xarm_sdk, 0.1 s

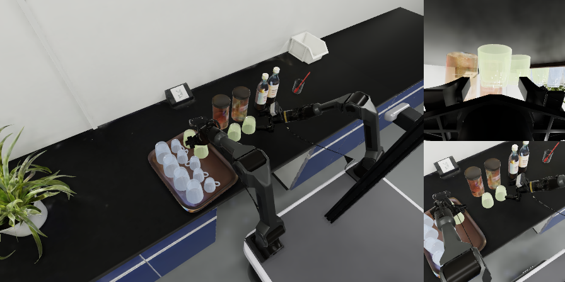R 483 -55 73, 62 66 -43, -74 67 -2, 84. L 506 286 109, 50 -9 -86, 20 98 1, 76. Camera -121 618 1002, 53 -33 -78, -53 -85 0
right.set_servo_cartesian([483.4, -54.6, 73.0, -177.0, 64.8, -129.6])
right.set_gripper_position(838)
left.set_servo_cartesian([506.1, 286.1, 108.5, 179.2, 30.2, 168.2])
left.set_gripper_position(754)

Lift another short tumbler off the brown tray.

right.set_servo_cartesian([480.1, -51.0, 77.5, -175.6, 64.9, -127.2])
right.set_gripper_position(848)
left.set_servo_cartesian([509.9, 284.8, 94.1, 179.4, 29.2, 168.2])
left.set_gripper_position(743)
